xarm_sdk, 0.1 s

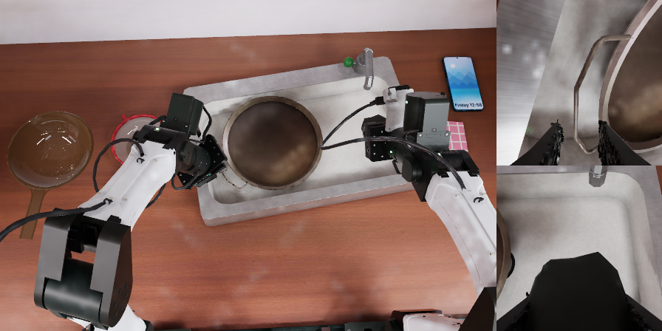R 391 -237 158, 65 7 -75, 11 -99 0, 47. L 349 92 81, 16 -39 -91, 45 -79 42, 21. Camera 19 34 909, 38 -1 -93, -4 -100 -1
right.set_servo_cartesian([391.1, -237.1, 157.8, -180.0, -41.1, 6.2])
right.set_gripper_position(457)
left.set_servo_cartesian([349.4, 92.1, 80.9, 155.4, 2.7, 28.3])
left.set_gripper_position(205)

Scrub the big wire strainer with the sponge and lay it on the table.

right.set_servo_cartesian([391.3, -237.0, 157.9, -180.1, -41.2, 6.2])
right.set_gripper_position(54)
left.set_servo_cartesian([346.8, 91.2, 63.4, 156.9, 4.0, 28.8])
left.set_gripper_position(196)
